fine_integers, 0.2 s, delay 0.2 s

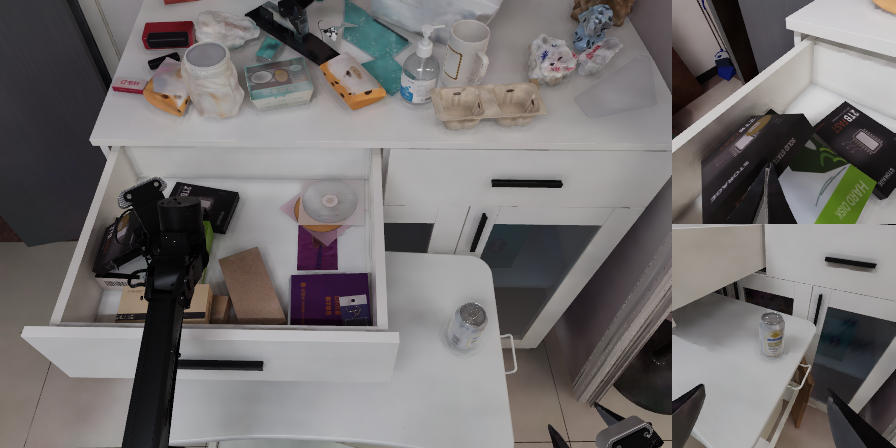R 253 -279 210, 84 48 -26, 49 -87 0, 88. L 459 467 324, 58 68 -45, 73 -68 -9, 0. Camera -33 71 1076, 58 8 -81, 13 -99 0
25298,-27920,21045,-21973,-5768,-16868,8760,45939,46725,32353,-21535,-8735,-12705,0

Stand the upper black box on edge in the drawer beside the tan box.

25301,-27938,21062,-21974,-5773,-16866,8760,44616,50466,33236,-21854,-7891,-12593,0
